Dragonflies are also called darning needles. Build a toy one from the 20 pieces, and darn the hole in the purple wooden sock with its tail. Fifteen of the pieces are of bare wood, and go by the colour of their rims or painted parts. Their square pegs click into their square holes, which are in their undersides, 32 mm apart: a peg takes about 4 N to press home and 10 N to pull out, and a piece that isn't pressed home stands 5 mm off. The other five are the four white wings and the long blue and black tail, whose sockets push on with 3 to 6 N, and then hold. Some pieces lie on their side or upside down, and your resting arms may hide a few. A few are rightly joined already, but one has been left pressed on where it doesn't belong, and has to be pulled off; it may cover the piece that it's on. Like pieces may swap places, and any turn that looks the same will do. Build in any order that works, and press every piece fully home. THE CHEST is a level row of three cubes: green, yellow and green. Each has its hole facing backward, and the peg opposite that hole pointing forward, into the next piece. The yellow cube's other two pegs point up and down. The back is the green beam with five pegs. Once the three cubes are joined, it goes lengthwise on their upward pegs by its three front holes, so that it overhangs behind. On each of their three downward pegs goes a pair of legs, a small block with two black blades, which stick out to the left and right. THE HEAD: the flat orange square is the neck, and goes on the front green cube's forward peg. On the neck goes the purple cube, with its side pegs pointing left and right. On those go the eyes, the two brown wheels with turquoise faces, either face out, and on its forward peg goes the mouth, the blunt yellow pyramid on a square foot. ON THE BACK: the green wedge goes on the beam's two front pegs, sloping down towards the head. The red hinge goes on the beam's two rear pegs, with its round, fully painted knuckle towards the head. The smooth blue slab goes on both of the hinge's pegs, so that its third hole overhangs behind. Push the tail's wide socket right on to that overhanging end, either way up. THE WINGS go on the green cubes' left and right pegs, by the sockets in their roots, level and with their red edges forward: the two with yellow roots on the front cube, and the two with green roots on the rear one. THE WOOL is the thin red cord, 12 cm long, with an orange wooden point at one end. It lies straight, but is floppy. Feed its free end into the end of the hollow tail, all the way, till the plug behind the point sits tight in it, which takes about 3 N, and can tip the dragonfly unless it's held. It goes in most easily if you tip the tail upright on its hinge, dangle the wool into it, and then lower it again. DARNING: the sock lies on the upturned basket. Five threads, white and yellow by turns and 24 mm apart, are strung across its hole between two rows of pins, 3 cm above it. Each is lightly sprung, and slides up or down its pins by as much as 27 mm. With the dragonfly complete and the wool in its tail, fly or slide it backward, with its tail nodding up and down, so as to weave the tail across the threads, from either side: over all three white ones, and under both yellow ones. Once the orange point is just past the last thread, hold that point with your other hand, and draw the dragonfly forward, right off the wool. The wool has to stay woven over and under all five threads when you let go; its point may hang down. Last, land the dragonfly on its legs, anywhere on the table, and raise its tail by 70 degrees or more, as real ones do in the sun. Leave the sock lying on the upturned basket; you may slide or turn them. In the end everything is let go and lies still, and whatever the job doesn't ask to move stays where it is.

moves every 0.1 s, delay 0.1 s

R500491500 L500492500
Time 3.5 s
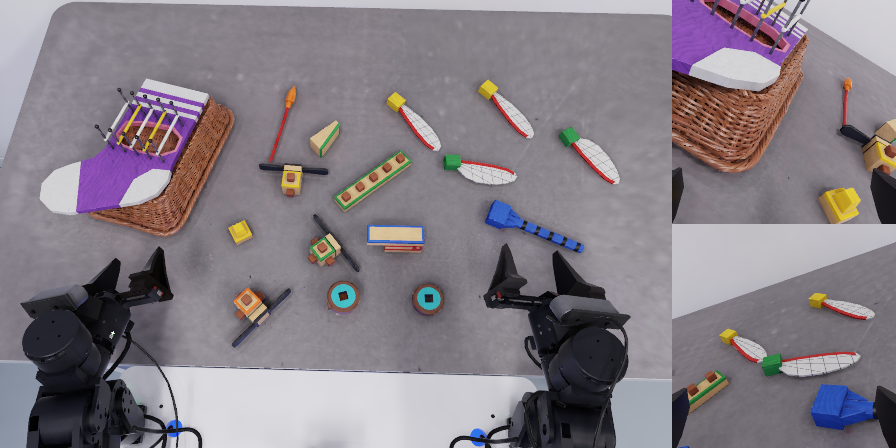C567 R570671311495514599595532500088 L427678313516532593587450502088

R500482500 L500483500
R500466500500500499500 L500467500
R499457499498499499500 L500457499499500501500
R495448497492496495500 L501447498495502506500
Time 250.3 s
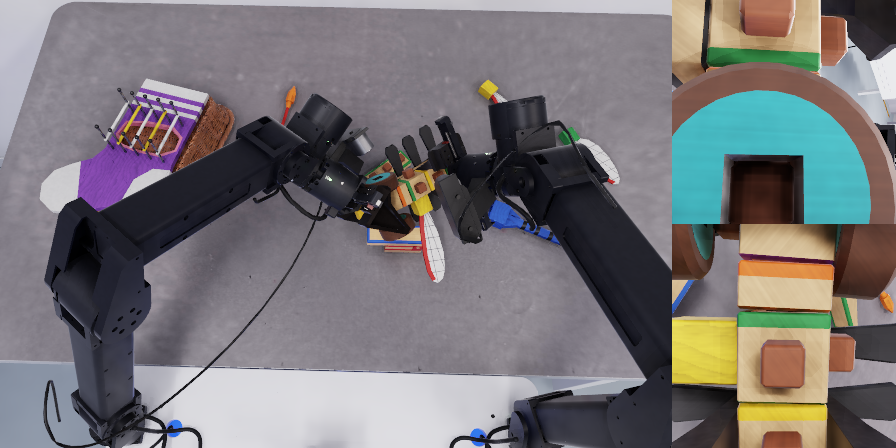C567 R534667339447576538455437563031 L525668318579549463531417455051

R485501484495492505490 L499499504
R486501484496492505490 L500498505
R486501485496492505490 L500499506
R486501485496492505490 L500499506
R486501485496492505490 L500498506503499499490
R486501485496492504490 L500498506
R486501485496492504490 L500499506
R486501485496492504490 L500498506
R487501485496492505490 L500498506
R487501485496492504490 L501500505503499500490
R486501485496492504490 L502502505504500501490
R487501485496492504490 L503505504505501502490
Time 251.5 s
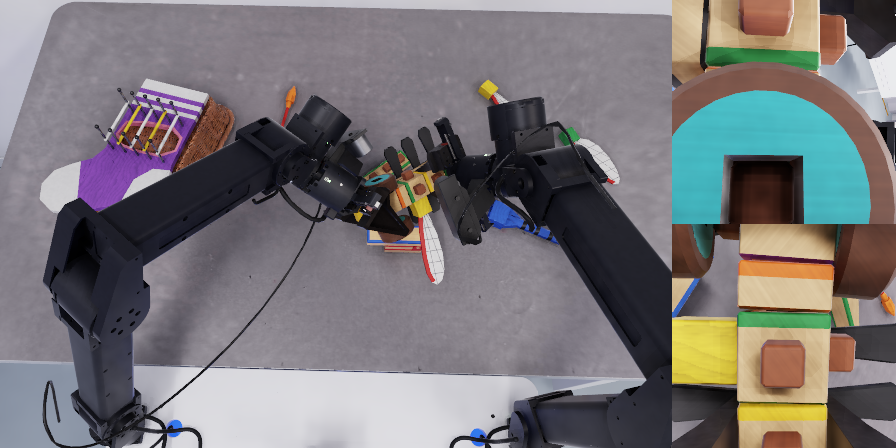C567 R534667339446576537455437563031 L525669318579550463531417454051

R487501485496492504490 L505506504506501502490
R487501485496492505490 L506507503506501501490
R485500486496492505490 L507507503506502501490
R484499486496492505490 L507508502506502501490
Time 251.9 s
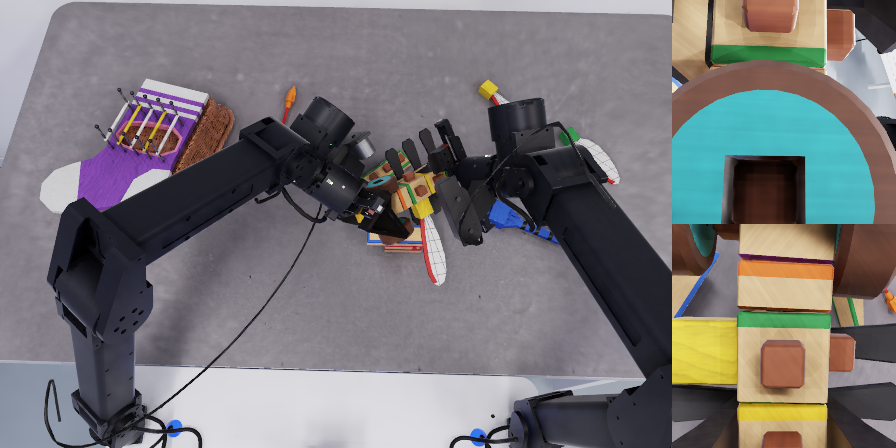C567 R535668338448577537454438564031 L525670318577553464533419451051

R483498486497492506490 L507507502506502501490
R482497486497491507490 L507504502505501500490
R481497486497491507490 L506503502504501500490
R481496486497491507490 L506501503503501499490
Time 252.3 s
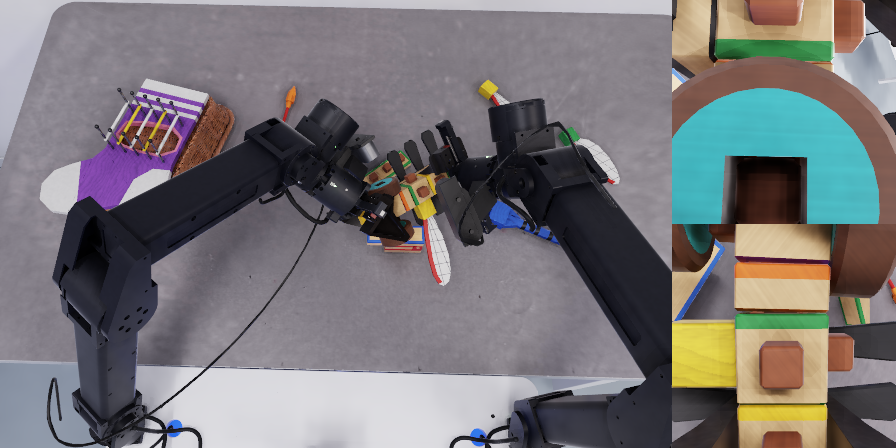C567 R536668338449578537454439564031 L525672318575555464534421449051

R481496486496491507490 L506501503503501499490
R481496486496491507490 L506501503503500499490
R480496486497491508490 L506501502503500499490
R480496486497491508490 L506501503503500499490
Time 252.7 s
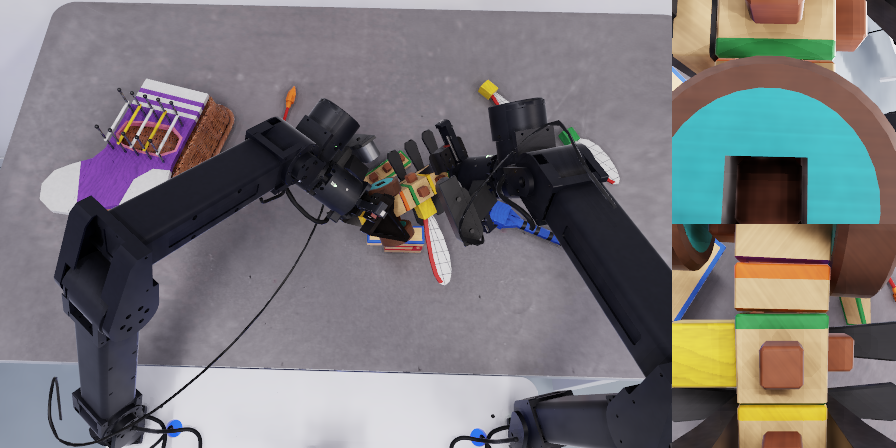C567 R536668338449578537454439565031 L525672318575556464534421449051

R480496486497491508490 L506501503503500499490
R480496485497491508490 L506500502503500498490
R480496485497491508490 L506500502503500498490
R480496486497491508490 L506500503503500499490
R480495486497491508490 L506499503503500499490
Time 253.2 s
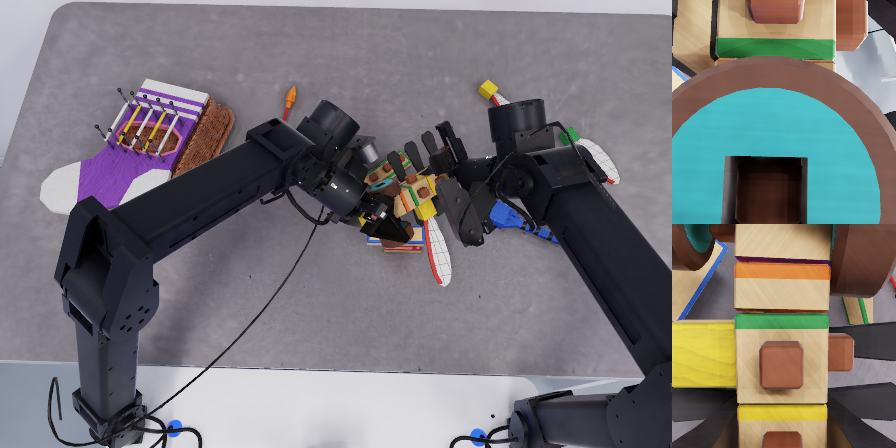C567 R536669338449578536454440565031 L525673318575556464534421449051

R480495486497491508490 L506499503503500499490
R480495486497491508490 L506499503503500498490
R480495486497491508490 L506499503503500498490
R480495486497491508490 L506499503503500498490
R480495486497491508490 L506499503503500498490
R480495486497491508490 L506499503503500498490
R480495486497491508490 L506499503503500498490
R480495486497491508490 L506499503503500498490
R480495486497491508490 L506499502503500498490
R480495486497491508490 L506499503503500498490
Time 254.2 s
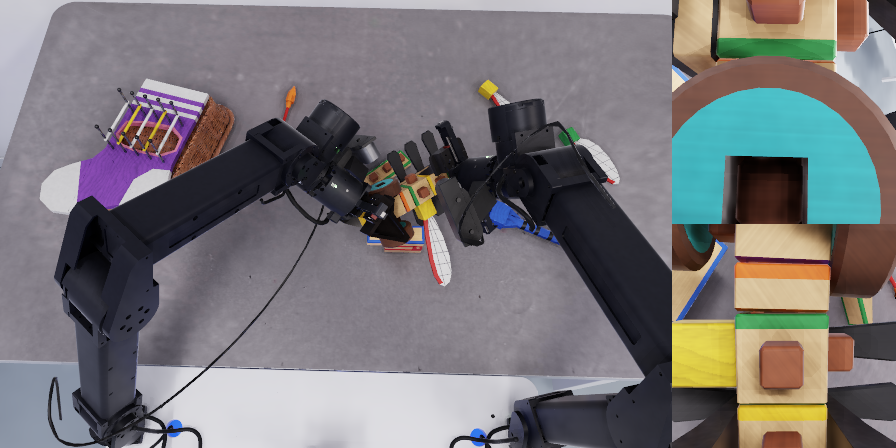C567 R536669338449578536454439565031 L525673318575556464534421448051

R480495486497491508490 L506499503
R480495486497491508490 L506499503
R480495486497491508490 L506499502
R480495486497491508490 L506499503
R480495486497491508490 L506499503
R480495486497491508490 L506499502
R480495486497491508490 L506499502
R480495486497491508490 L506499503
R480495486497491508490 L506499503
R480495486497491508490 L506499502
R480495486497491508490 L506499502
R480495486497491508490 L506499503
R480495486497491508490 L506499503
R480495486497491508490 L506499502
R480495486497491508490 L506499502
R480495486497491508490 L508500502502500498490
R480495486497491508490 L510500502502500497490
R480495486497491508490 L513501501503499496490
R479495486497491508490 L515502500503499495490
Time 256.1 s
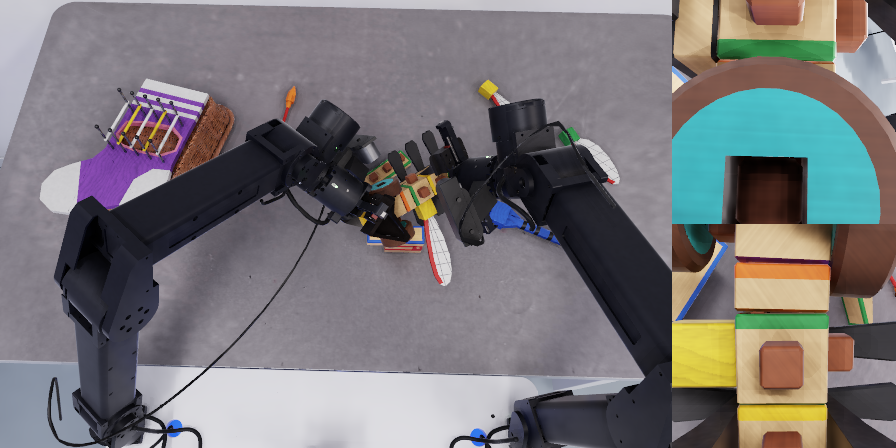C567 R537669338450578537453440565031 L526673318576555465534421449051

R478494485497491509490 L515502500503499495490
R476493485497490510490 L513500500503499496490
R474492485497490511490 L511498500503500496490
R473491485497490511490 L510497500503501497490
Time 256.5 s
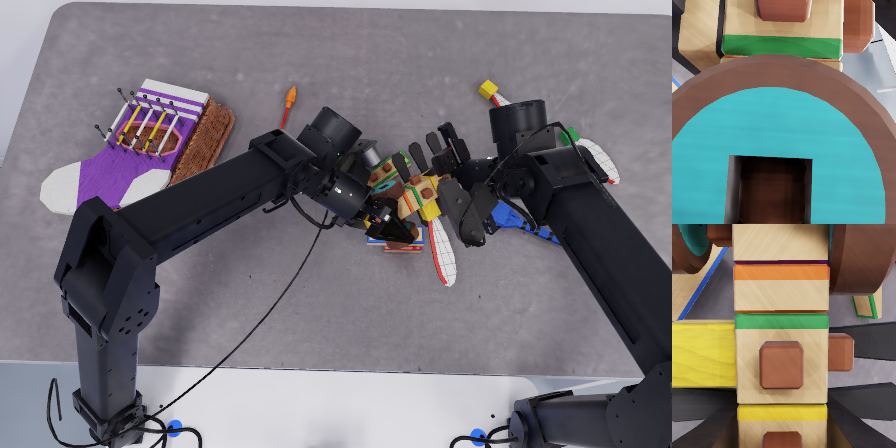C567 R538670338452580537452441565031 L528675318577554466533420449051

R473491485497490511490 L510497500503501497490
R473491485497490511490 L509497500503501497490
R473491485497490511490 L509497500503501497490
R473491485497490511490 L510497499503501497490
R473491485497490511490 L510497499503501498490
R473491485497490512490 L509497499503501498490
R473491485497490512490 L509497499503501498490
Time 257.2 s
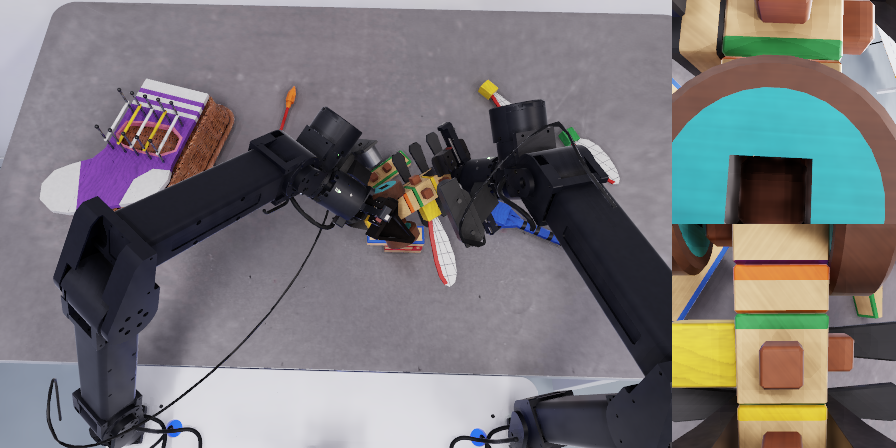C567 R538670338452580537452441565031 L528675318578554467533420449051

R473491485497490512490 L509497499503501498490
R473490485497490512490 L509497499503501498490
R473491485497490512490 L509497499503501498490
R473491485497489512490 L509497499503501498490
R473490485497490512490 L509497499503501498490
R473490485497490512490 L509497499503501498490
R473491485497490512490 L509497499503501497490
R473491485497490512490 L509497499503501497490
R472490485497490512490 L509497500503501497490
R473490485497490512490 L509497500503501498490
R473490485497490512490 L509497499502501498490
R473490485497489512490 L509497499502501498490
R472491485497489511490 L509497499502501498490
R472491485497489511490 L509497499503501498490
R473491485497490512490 L509498499503501498490
R473491485497490512490 L509498499503501498490
R472491485497489511490 L511498499503501497490
R472491485497489511490 L513499498503501496490
R472491485497489511490 L515499498503501494490
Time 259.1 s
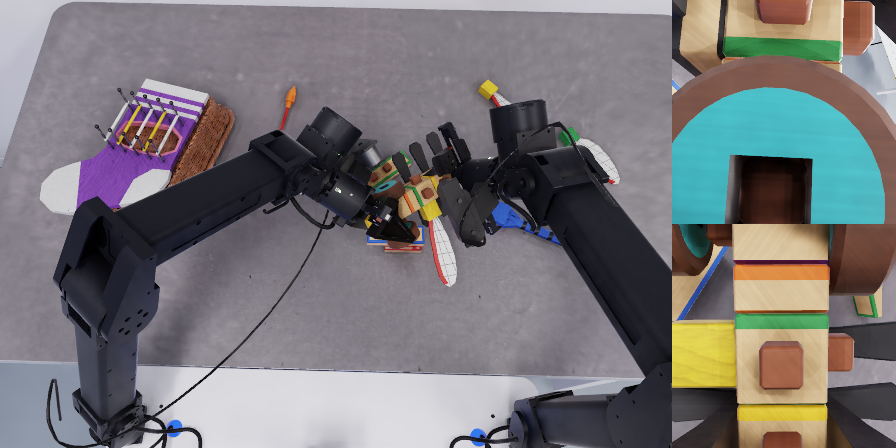C567 R538670338453580537452442565031 L528675318578553467533420449051

R472491485497489512490 L517499497503502493490
R470490485497489513490 L518499497503502493490
R469490485497489514490 L516498496503502495490
R467489484497488514490 L513498495502502496490
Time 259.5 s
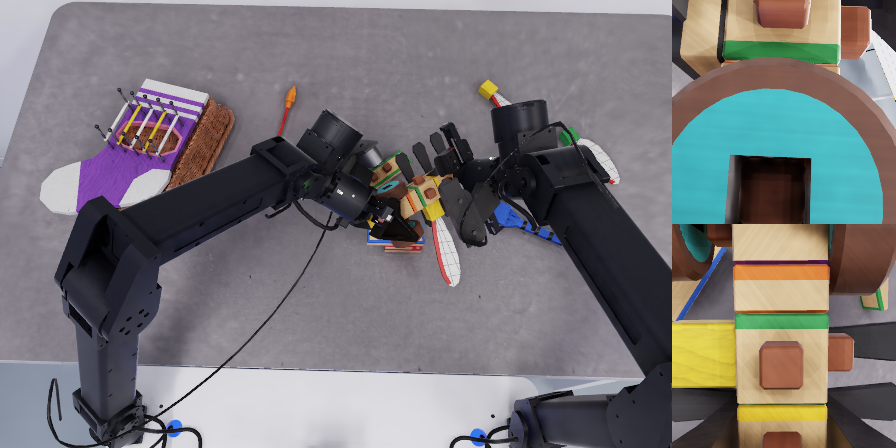C567 R540670338455581538452442566031 L530675319580550468530419449051

R466489484497488514490 L512498494502503497490
R466489484497488515490 L512498494502503497490
R466489484497488515490 L512498494502503497490
R466488484497488515490 L512498494502503497490
R466488484497488515490 L512497494503502497490
R466488484497488515490 L512497494503502497490
R466488484497488515490 L512497495503502497490
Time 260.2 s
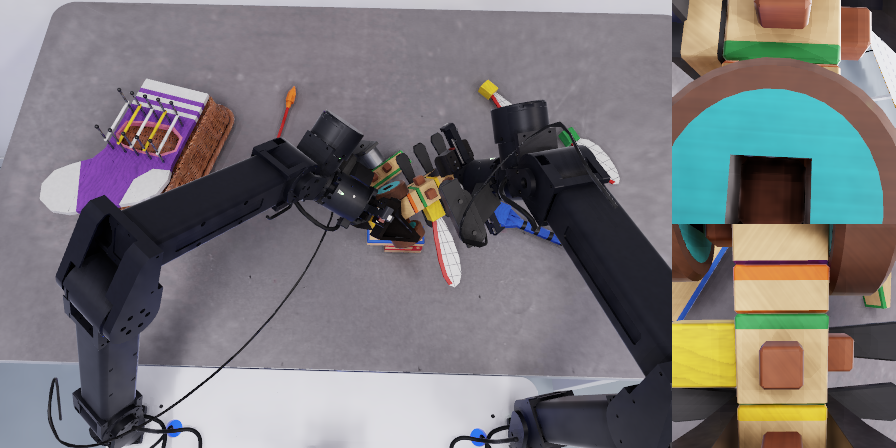C567 R540671338455581538452443566031 L530675319581550468530419449051

R466488484497488515490 L512497495503503497490
R466488484497488515490 L512497495503503497490
R466488484497488515490 L511497494503503497490
R466488484497488515490 L511497495503503497490
R466488484497488515490 L512497495503503497490
R466488484497488515490 L512497495503503497490
R466488484497488515490 L511497494503502497490
R465488484497488515490 L511497494503502497490
R465488484497488515490 L512497495503502497490
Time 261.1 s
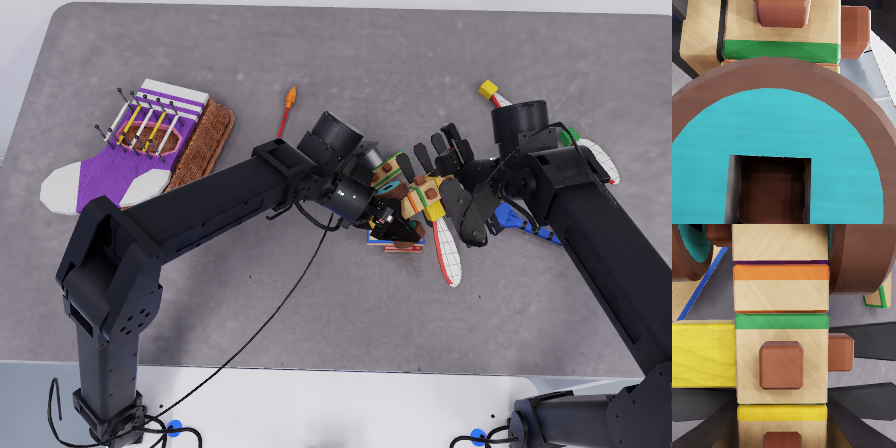C567 R540671338455581538452443566031 L530675319581549468529419449051

R466488484497488515490 L511497495502503498490
R466488484497488515490 L511497495502503498490
R465488484497488515490 L511497495503502497490
R465488484497488515490 L511497495503502497490
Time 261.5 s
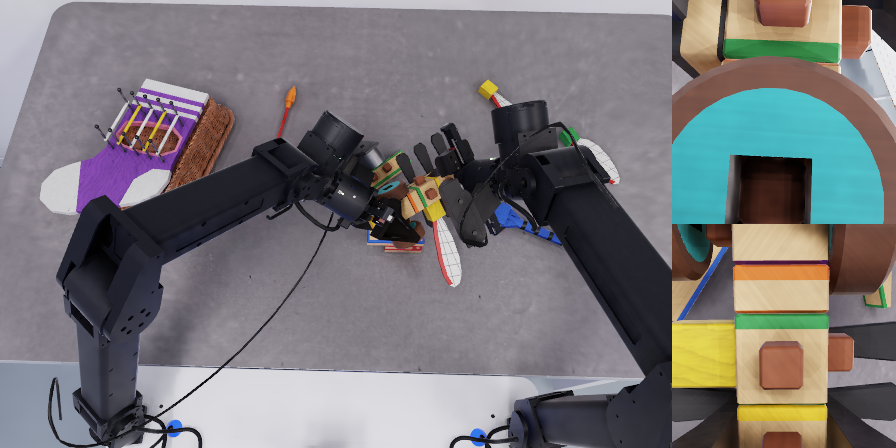C567 R540671338455581538452443566031 L530675319581550468529419449051

R465488484497488515490 L511497495503502497490
R465488484497488515490 L513498494503503497490
R465488484497488515490 L514498494503504497490
R465488484497488515490 L517499493503505496490
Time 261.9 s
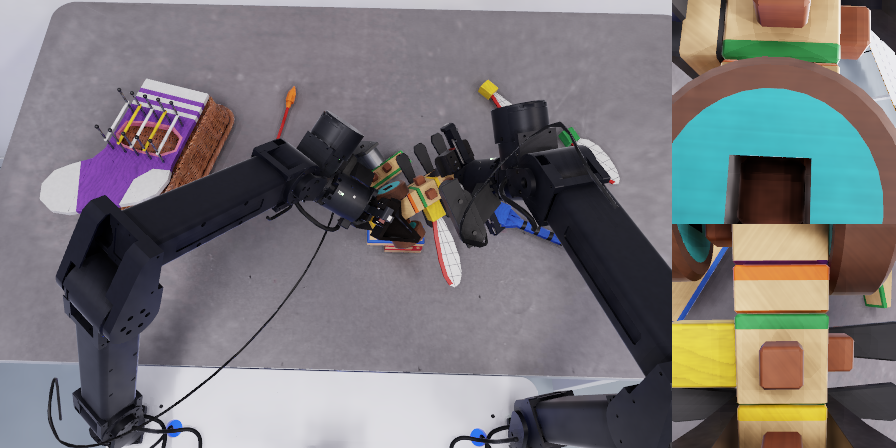C567 R540671338456581538452443566031 L530675319581549468529419449051

R465487484497487515490 L519499492503506495490
R463487483497487516490 L519499491503506495490
R461486483497486517490 L517498491503505495490
R459485483497486518490 L516496491504504496490
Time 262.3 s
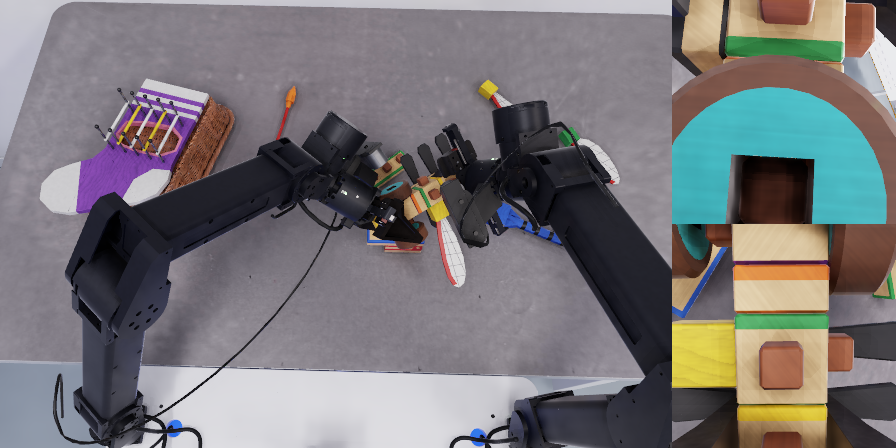C567 R542671339458582538451444567031 L531676319581548465527418450051

R459485483497486518490 L515496491504504496490
R459485483497486518490 L515496491504504496490
R459485483497486518490 L515496491504504496490
R459485483497486518490 L515496491504504496490
R459485483497486518490 L515496491504504496490
R459485483497486518490 L515496491503504496490
R459485483497486518490 L515496491504504496490
R459485483497486518490 L515496491504504496490
R459485483497486518490 L515496491504504496490
R459485483497486518490 L515496491504504496490
R459485483497486518490 L515496491504504496490
R459485483497486518490 L515496491504504496490
R459485483497486518490 L515496491504504496490
R459485483497486518490 L515496492504504496490
R459485483497486518490 L515496491504504496490
R459485483497486518490 L515496491504504496490
R459485483497486518490 L515496492504504496490
R459485483497486518490 L515496491504504496490
R459485483497486518490 L515496491504504496490
R459485483497486518490 L520497490504506493490
R459485483497486518490 L525498489504507491490
R458485483497486519490 L524498489504507492490
R454483483497485521490 L521496489504505494490
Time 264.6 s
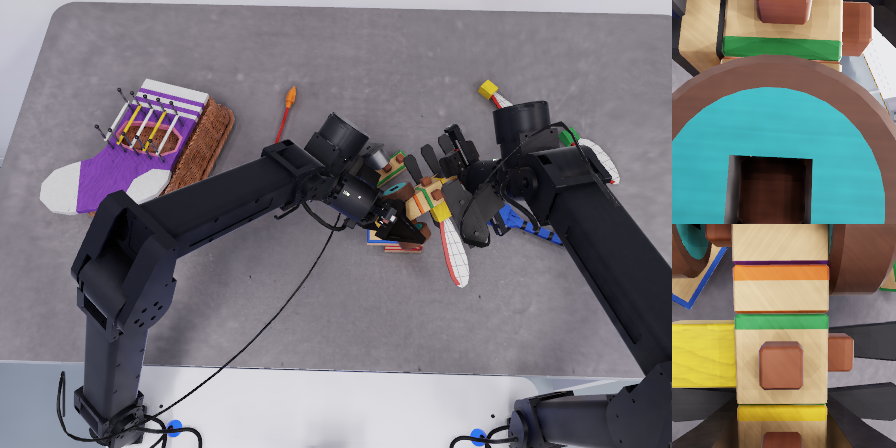C567 R543672339462584539450446568031 L533677319582545464523417449051

R452482483497484522490 L518495489504505495490
R451482482497484522490 L517494490504505495490
R451482482497484522490 L516493491504505496490
R451482482497484522490 L513490494504504496490
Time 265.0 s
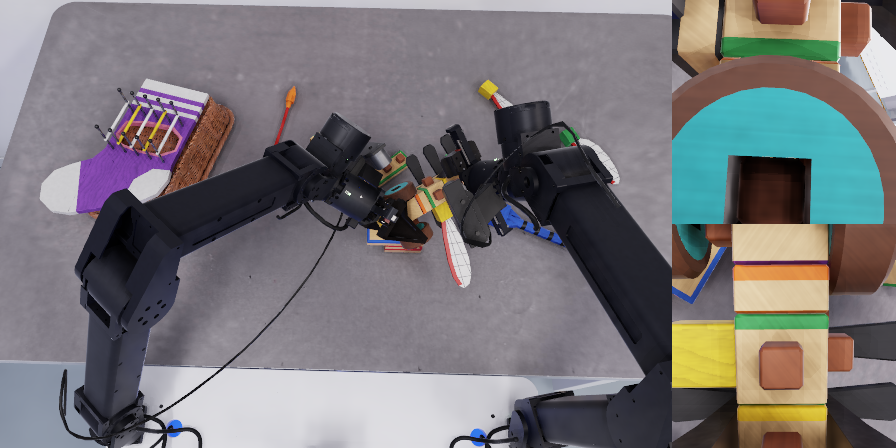C567 R544672339462584539451446568031 L533677319581545463523417449051

R451482482497484522490 L511488497504504495490
R451482482497484522490 L511488497504504495490
R451484481496484521490 L511489496504504495490
R452486479496483521490 L511490496504504495490
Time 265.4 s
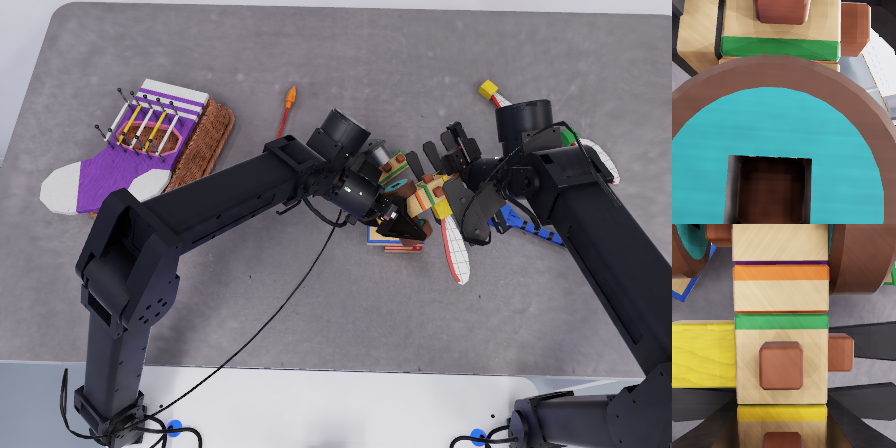C567 R543671340461583540451444567031 L533676320581546463523418448051

R452486479495484520490 L511489497504504495490
R452487479495484520490 L512490496503504495490
R453487478495483520490 L512491495503503495490
R453488477495483520490 L512492494503503495490
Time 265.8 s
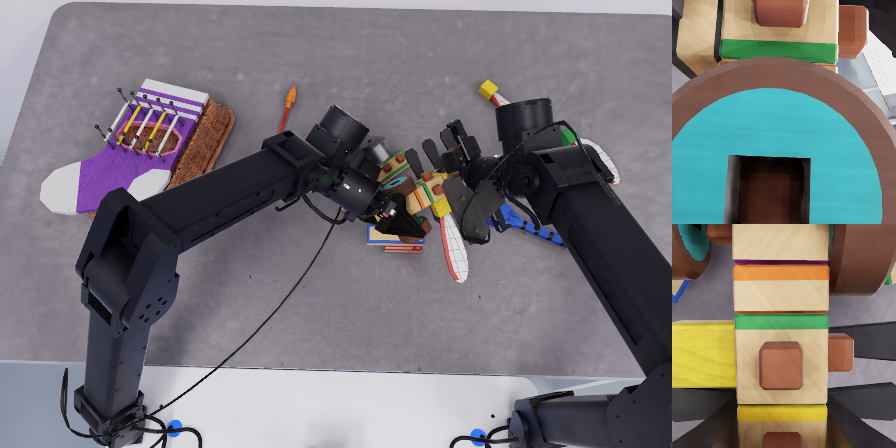C567 R543670340461582541452444567031 L532675321581546463523418448051

R453488477495483520490 L513492494503503495490
R453488478495483520490 L513492494503503495490
R453488478495483520490 L513492494503503495490
R453488478495483520490 L513492494504503495490
R453488478495483520490 L512492494504503495490
R459489480496485517490 L509493496503503496490
R464491483496487515490 L506495496503502496490
R471492486497489512490 L503496497503501497490
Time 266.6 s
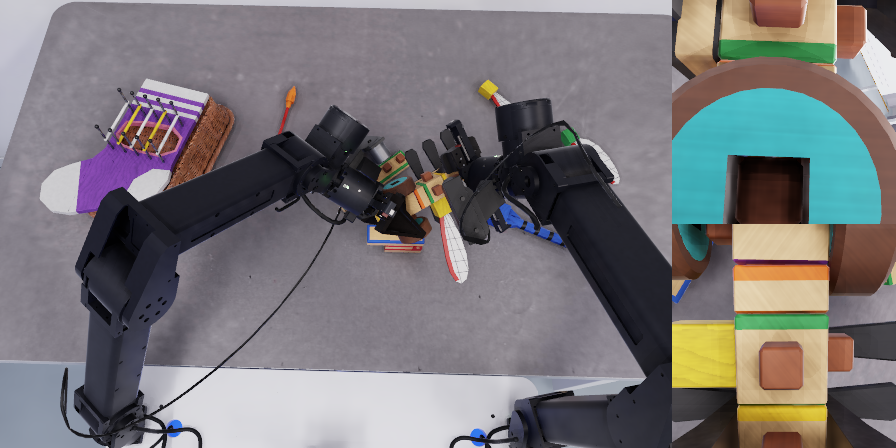C567 R543670340460582541452444567031 L532675320581545463522418448051

R478494489498492510490 L500497499503500498490
R485496493499495507490 L498499501502499500490
R492498496499497503490 L495501503
R496499498499498502490 L490503500
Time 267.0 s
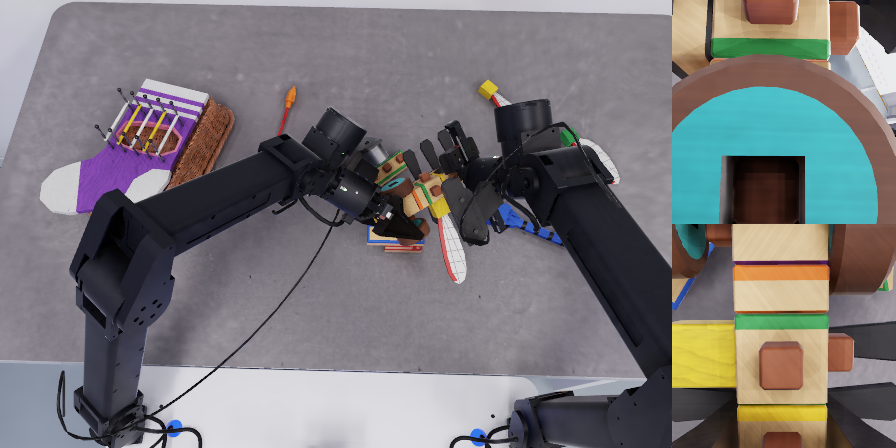C567 R541670339458582540452443566031 L531675320582545464521418446051

R500500500500500500490 L485503495
R502501501 L478503489
R507502503500502497490 L473503485
R512503505501504495490 L481501490
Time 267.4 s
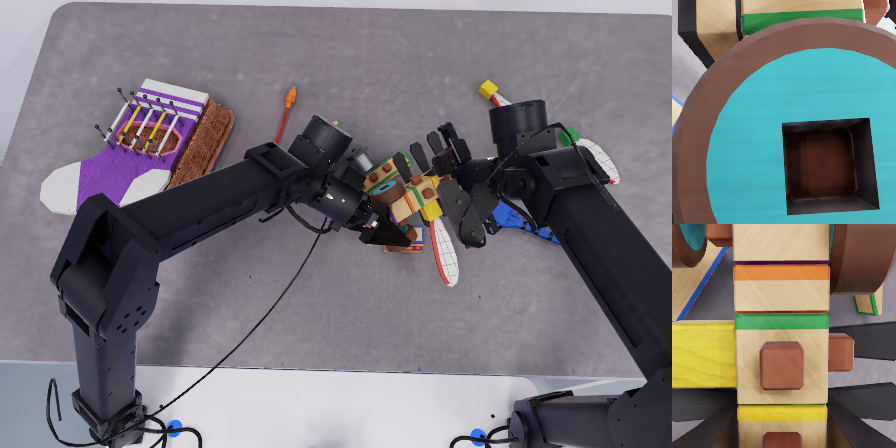C567 R538669338453580538452441565031 L524677316582546465522419445051

R512503506501504495490 L483500491
R513504506501504495490 L482500489
R513504506501504494490 L481500488
R513504506501505494490 L484499489
